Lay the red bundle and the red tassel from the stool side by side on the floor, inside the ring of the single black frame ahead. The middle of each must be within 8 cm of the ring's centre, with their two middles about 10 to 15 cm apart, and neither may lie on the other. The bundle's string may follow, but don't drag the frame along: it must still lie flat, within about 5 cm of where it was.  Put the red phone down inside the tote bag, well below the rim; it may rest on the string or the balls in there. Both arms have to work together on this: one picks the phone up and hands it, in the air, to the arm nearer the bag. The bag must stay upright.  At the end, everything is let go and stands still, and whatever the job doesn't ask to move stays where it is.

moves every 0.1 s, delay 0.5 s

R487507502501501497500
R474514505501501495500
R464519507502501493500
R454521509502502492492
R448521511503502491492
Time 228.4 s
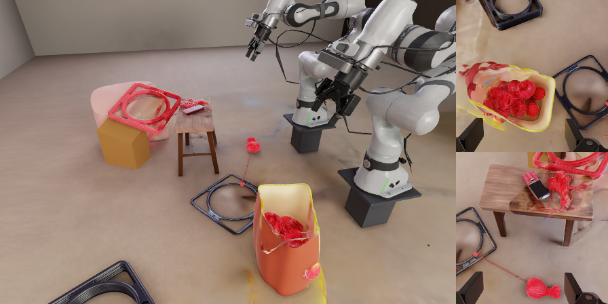C532 R525590616454588487478502597088e674543636 L568590437455589491473496596088e708542490

R447520511503501491494
R445520511503501491500
R444520511503500491500
R446519511503500492500
R445519511503500492492
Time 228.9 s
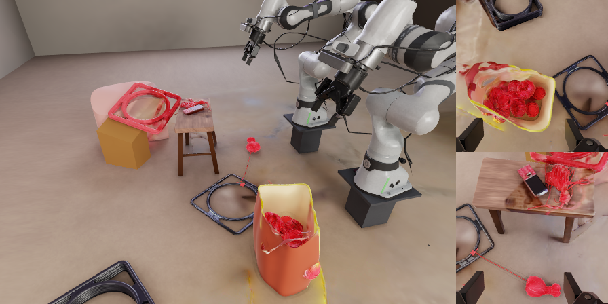C532 R519596617460591489480503598083e665535635 L568590437455589491473496596088e708542490

R445520510503500492492
R446519510503500492493
R445520509502500492500
R445520509502500492500
R448520508502500492500
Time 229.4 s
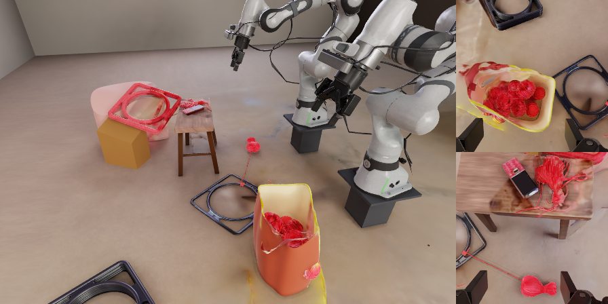C532 R504605620471595492483503598080e641521632 L568590437455589491473496596088e708542490

R449520508502500491493
R450521507501500490493
R451520507501500490494
R451521507501500489495
R452523507502500488494
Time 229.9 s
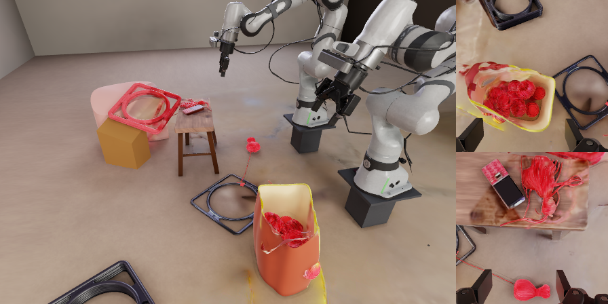C532 R488613624480598496485501599072e617515628 L568590437455589491473496596088e708542490

R453523507502500487495
R457529507501500491500
R461533506500499494500
R468533506500499497500
R477524505
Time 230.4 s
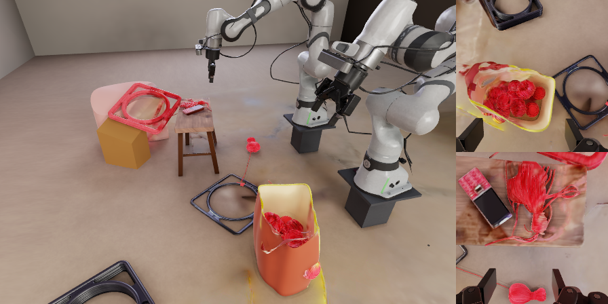C532 R473622627491600499488500599062e593518624 L568590437455589491473496596088e708542490

R483518504
R487514502
R490513502
R491512502
R492511501
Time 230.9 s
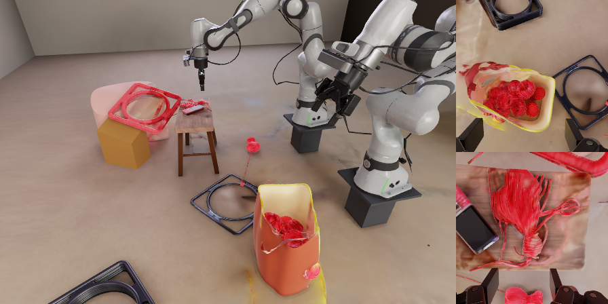C532 R461634629501600501489499599059e574525620 L568590437455589491473496596088e708542490

R493509501
R494508501
R494508501498499502500
R495508500498499502500
R495506500498499502500
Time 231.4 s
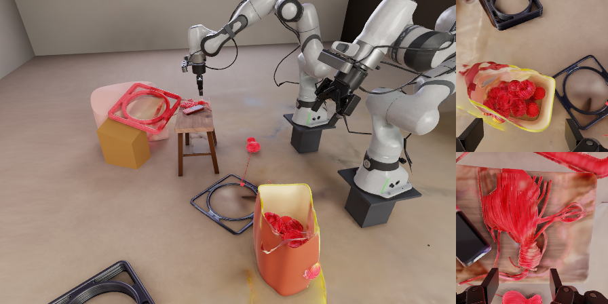C532 R459641629502600502489498599059e569529619 L568590437455589491473496596088e708542490

R495503500498499502500
R495501500498499502500
R495499500498499502500
R495498500498498503500
R495498500498498503500
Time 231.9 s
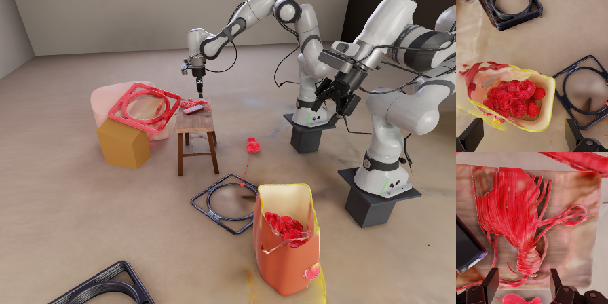C532 R459645629503600502489499599059e567530619 L568590437455589491473496596088e708542490

R496499500
hold
hold
R501500498
R502500499
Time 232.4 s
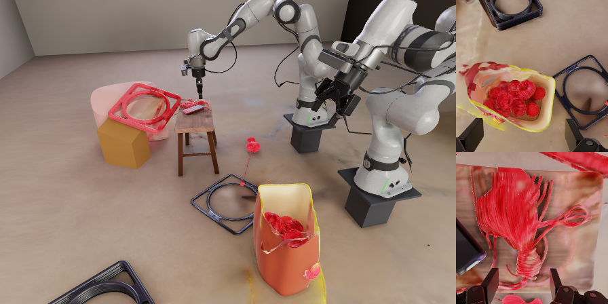C532 R458646629502600501488499599059e567530619 L568590437455589491473496596088e708542490

R502500499
R502499500
R502499500
R502499500
R502498500
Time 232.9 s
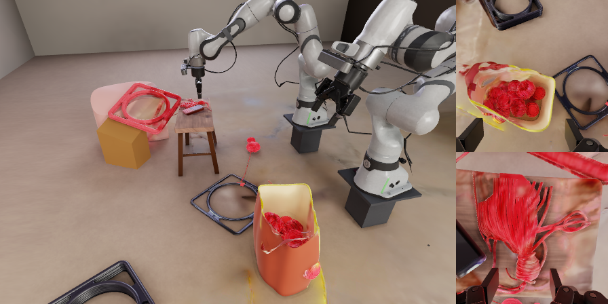C532 R457646629500600500487500599059e566530619 L568590437455589491473496596088e708542490

R501498500
R501498500
R501498500
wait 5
R500512501
R499523502
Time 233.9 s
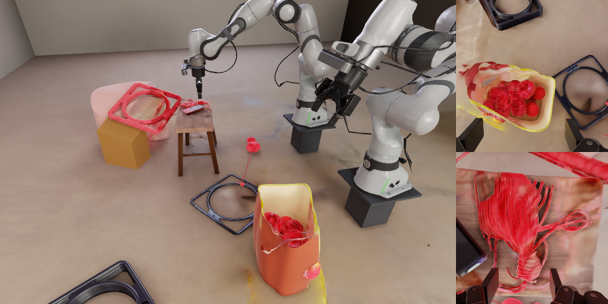C532 R457645629500600500487500599059e567530619 L568590437455589491473496596088e708542490

R498530502
R496533502
R495529502
R494524501
R494517501
R494512500
R494508500500500500460
R494506500500500500460
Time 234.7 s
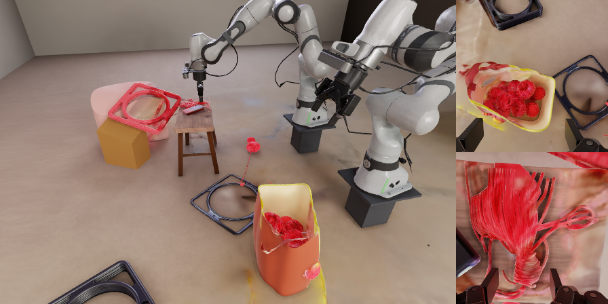C532 R459652630500600500488500599059e565531619 L568590437455589491473496596088e708542490

R494505500500500500460
R494505500500500500460
R494505500500500500461
R494505500500500500471
R494504500500500500472
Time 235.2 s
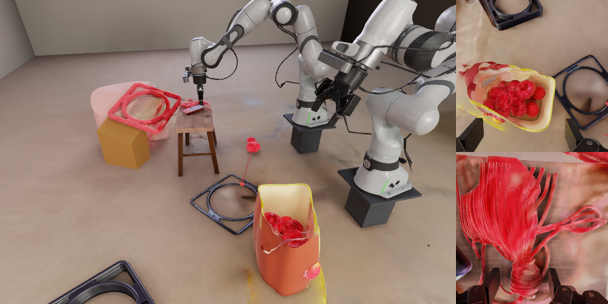C532 R459656630500600500488500599052e563532619 L568590437455589491473496596088e708542490

R494503500500500500472
R495503500
R497503500
R499503500
R500503500
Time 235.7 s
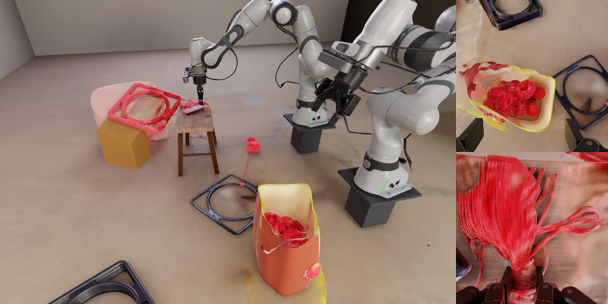C532 R459656630500600500488500599028e563533619 L568590437455589491473496596088e708542490

R508480496
R516458492
R524453481501495499490
R533451471501491499490
R541456464501488498490
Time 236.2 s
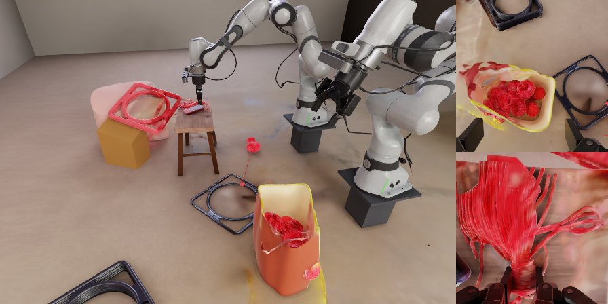C532 R457656630500600500488500599028e563533619 L568590437455589491473496596088e708542490

R540469471501490498490
R543478472502490498490
R544485472502489498490
R546488467502488498490
R541489473502490498490
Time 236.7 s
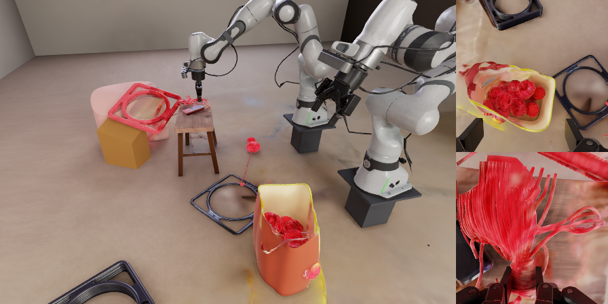C532 R457648624498600499483501599028e567530619 L568590437455589491473496596088e708542490

R540488472502489499490
R539487471502489499490
R541487468502488500490
R537487475502490500490
R537488474502489500490
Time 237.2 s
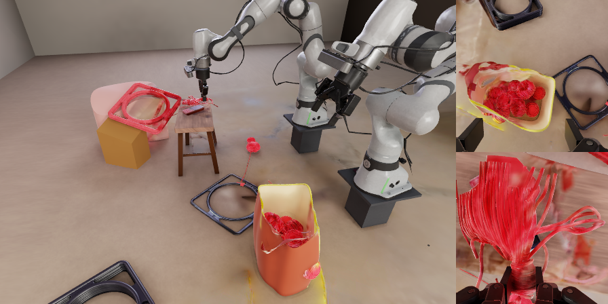C532 R466643611500600499471501596028e574525617 L568590437455589491473496596088e708542490

R537488473502489501490
R539488469502488501490
R535489476502490501490
R534490475502489501490
R534491474502488501490
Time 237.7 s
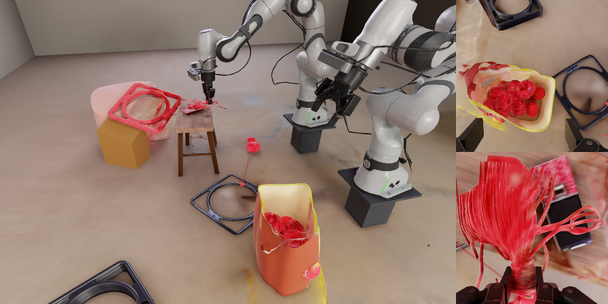C532 R474642597501600499458502591028e580523615 L568590437455589491473496596088e708542490

R535492471502487501490
R531492477502489501490
R531494476502489502490
R530496475502487502490
R531499471502486502490
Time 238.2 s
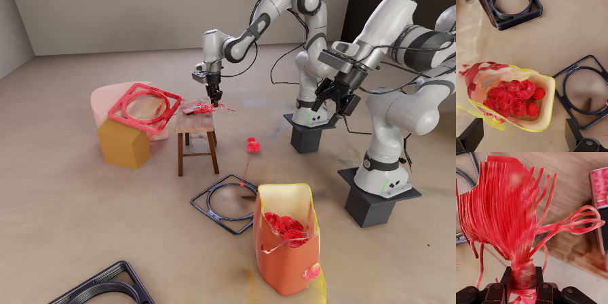C532 R482640584502600499447502585028e584521614 L568590437455589491473496596088e708542490

R527498477502488502490
R525502476502487502490
R522505475502486502490
R522509471502484502490
R518508478502487502490
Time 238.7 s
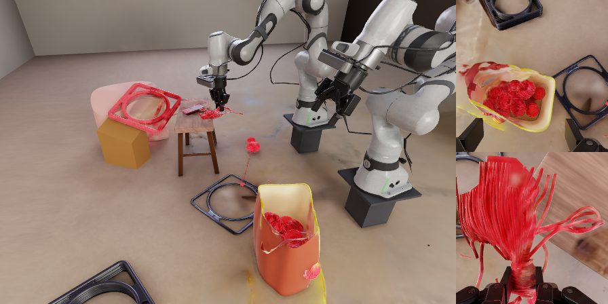C532 R489641570502600499435503576028e587520612 L568590437455589491473496596088e708542490

R515514476502487502490
R512518476502486502490
R510522472502485502490
R508517477502487502490
R503520476503487502490
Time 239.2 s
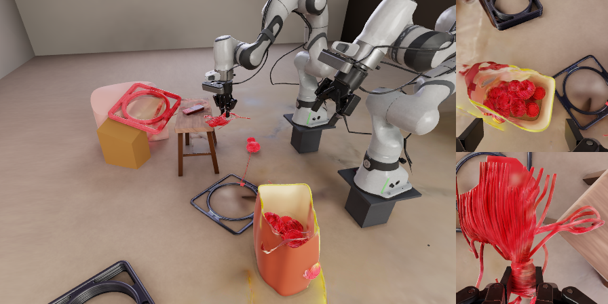C532 R496643556502600498423503564028e587521609 L568590437455589491473496596088e708542490

R499523476502486502490
R497528473502485502490
R497523479502488502490
R495527480502488502490
R492529481502487502490
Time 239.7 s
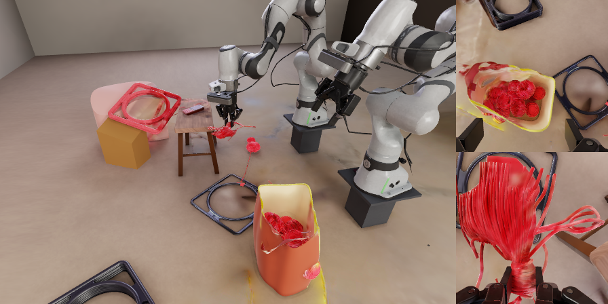C532 R500651545502600498414502551028e583523604 L568590437455589491473496596088e708542490

R490532479502486502490
R491526483502489502490
R489529483502489502490
R487531483502488502490
R485535482502487502490
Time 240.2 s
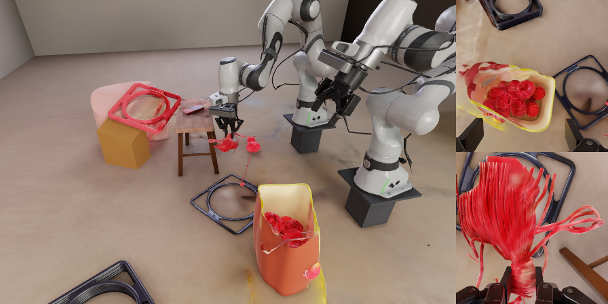C532 R500661535502600498407502538028e576529598 L568590437455589491473496596088e708542490

R487528486502489502490
R487530485502489502490
R486531484502488502490
R484534481502487502490
R486528484502489502490
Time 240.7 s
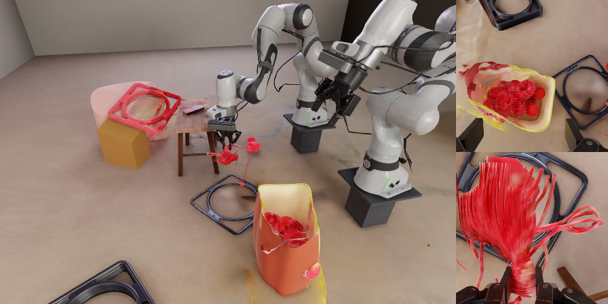C532 R497674528502600499403502525028e568537592 L568590437455589491473496596088e708542490

R486530483502489502490
R485532483502488503490
R484535481502486503490
R486528484502488503490
R486531484501488502490
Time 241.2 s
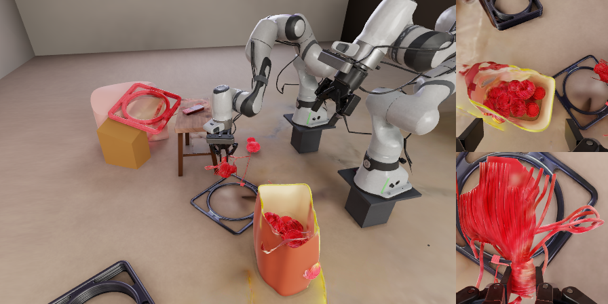C532 R493687522502600499401502512028e560548587 L568590437455589491473496596088e708542490

R486533484501488503490
R485536484501487503490
R487530487502489503490
R489528489502492503490
R490524491502494503490
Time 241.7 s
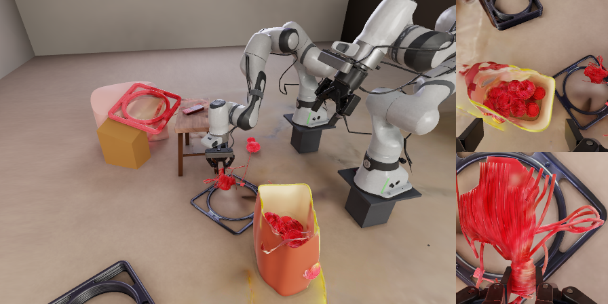C532 R490701516502600499400502499028e554560582 L568590437455589491473496596088e708542490

R492519493502496503490
R492516495502497503490
R493512496502497503490
R493508497502497503490
R494506497502497503490
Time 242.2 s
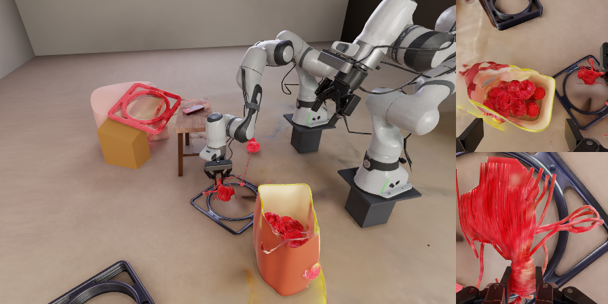C532 R487714512503600499401502489028e550573578 L568590437455589491473496596088e708542490

R494504497502497503490
R495504497502497503490
R496504497502497503490
R496502498502497503490
R496499498502497503490
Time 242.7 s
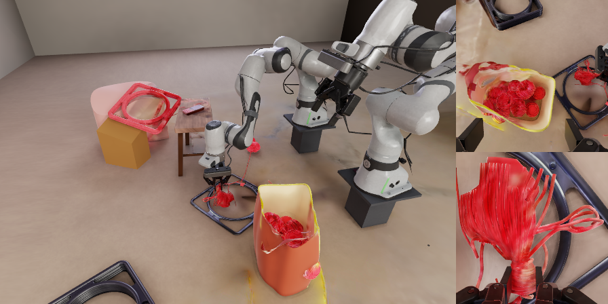C532 R486722511503600499401503488028e548581577 L568590437455589491473496596088e708542490

R496496499503497504490
R497494499503497504490
R497493499503497503490
R497493500503497503490
R497494501502498503490
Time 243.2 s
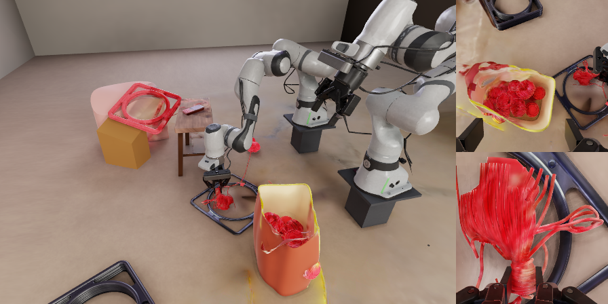C532 R486725510503600498401503488028e548584577 L568590437455589491473496596088e708542490

R498495503502499502490
R499495504
R500495503
R501496503
R502497502
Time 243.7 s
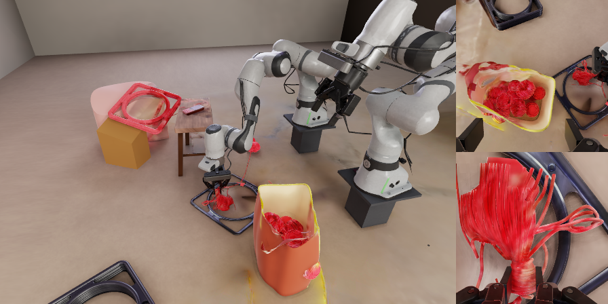C532 R485725509502600499401501486028e548585576 L568590437455589491473496596088e708542490

R504498503
R504499503
R504500503
R503500502
R502500501
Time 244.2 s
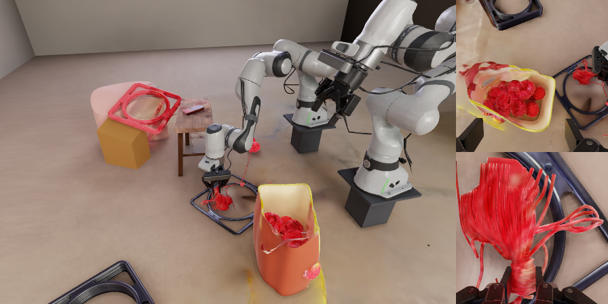C532 R484724509500600500401500485028e549584575 L568590437455589491473496596088e708542490

hold
hold
hold
hold
R498510501
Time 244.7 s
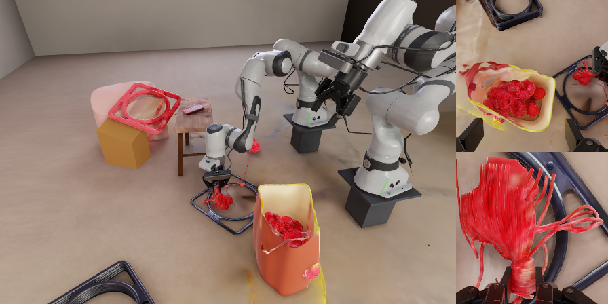C532 R485724510500600500401500485028e549584575 L568590437455589491473496596088e708542490

R497521503500499500490
R497525503
R497527500
R495522496
R492517493
R491513492498499501514
R491510492498499502513
R491509492498499501513
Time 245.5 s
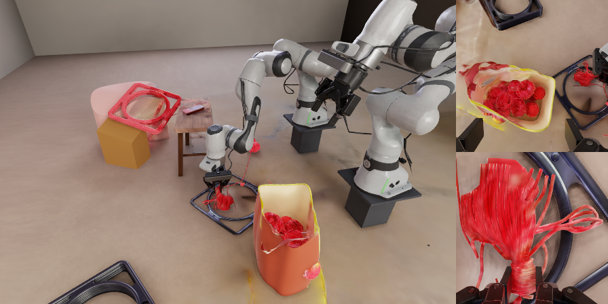C532 R486727512501600502401501485028e549584575 L568590437455589491473496596088e708542490

R492509492498499501507
R492509493
R493509493
R493509493
R494506494
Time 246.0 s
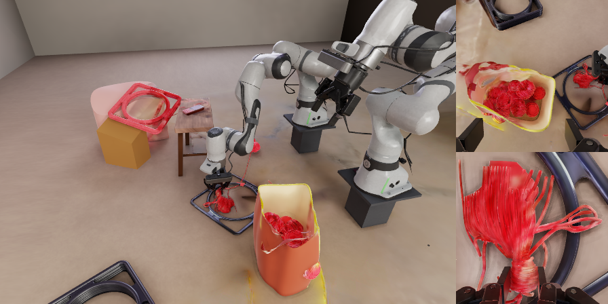C532 R486729513501600502401502485037e548587575 L568590437455589491473496596088e708542490

R496503495
R498500496
R500498497
R504475502
R508452507
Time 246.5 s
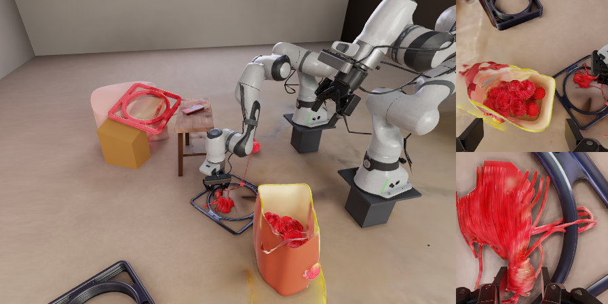C532 R485731512501600502401501486041e548589575 L568590437455589491473496596088e708542490

R521438522500500499504
R535430539
R536445540501501498510
R543459547502502498506
R546471550502502498505
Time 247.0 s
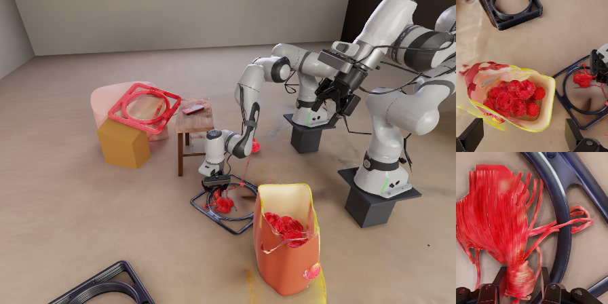C532 R483731510499600500401499484041e548589575 L568590437455589491473496596088e708542490

R550477552502502498500
R542481546502503498500
R540480547502503499506
R539478549501503499506
R541478553501504500505
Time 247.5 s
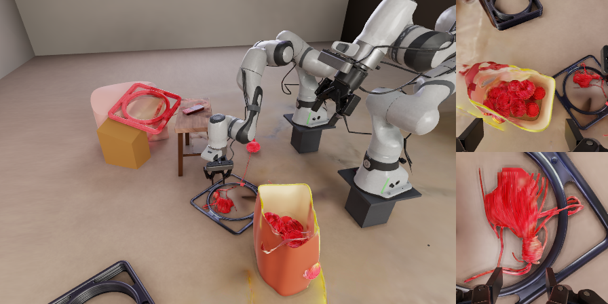C532 R487715516498600499401498484051e550571579 L568590437455589491473496596088e708542490

R536479547501504500500
R536479549502504500504
R535479551502504500500
R536479555502504500500
R531481548502504500500
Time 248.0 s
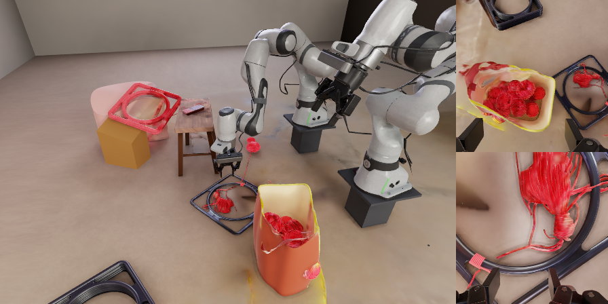C532 R498712527500600499401500483057e553560584 L568590437455589491473496596088e708542490

R531481550501504500500
R530481552501504500500
R532481556501503500500
R528482549501503500500
R527482550
